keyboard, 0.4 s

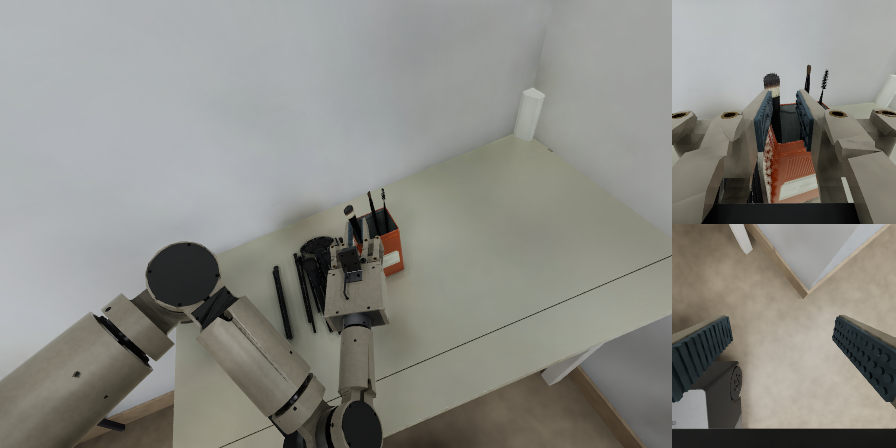R 460 841 -101, 14 95 29, 93 -2 -38, 76. L -67 440 352, 1 16 99, 100 -10 0, 21. Base. Head 25 53. Camera 607, -18 75 63, 97 23 0

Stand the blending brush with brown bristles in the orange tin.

L> a5 r12 s12 k3 q1
